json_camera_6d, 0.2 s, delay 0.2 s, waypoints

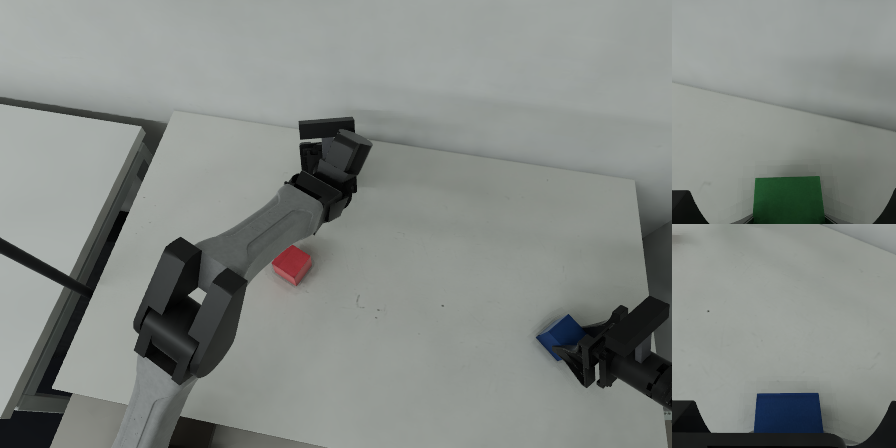R 389 199 720, -46 -33 82, 82 -52 25, 46. L -17 -92 862, -9 -45 89, 99 -9 5, 45. Camera 767, -1 -43 -90
{"right": {"position": [0.389, 0.199, 0.720], "rotation": [-0.341, -0.789, -0.511, 0.817, -0.517, 0.254], "gripper": 0.046}, "left": {"position": [-0.017, -0.092, 0.862], "rotation": [-0.058, -0.888, -0.455, 0.994, -0.092, 0.052], "gripper": 0.045}}

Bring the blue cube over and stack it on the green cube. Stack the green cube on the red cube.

{"right": {"position": [0.379, 0.187, 0.693], "rotation": [-0.345, -0.786, -0.513, 0.811, -0.525, 0.259], "gripper": 0.000}, "left": {"position": [-0.018, -0.104, 0.812], "rotation": [-0.063, -0.883, -0.465, 0.993, -0.101, 0.058], "gripper": 0.000}}
